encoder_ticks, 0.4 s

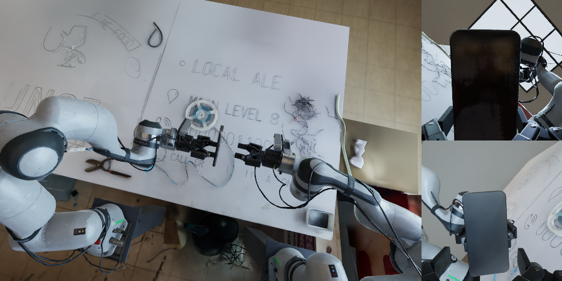R joints 108 -88 -105 -151 14 171 -68, 413 -78 212, 5 99 -9, 64 -10 -76, 89. L joints 17 31 -39 -137 -102 114 122, 399 -4 188, 1 -100 -2, -71 -2 71, 82. Camera 210 -17 1076, 24 6 -97, 23 -97 0
3272,1052,851,332,2206,3989,1274,89,2247,2404,1603,492,891,3347,3432,82

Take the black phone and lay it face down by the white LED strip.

3318,1010,846,384,2208,3967,1225,89,2229,2427,1602,513,886,3349,3438,41
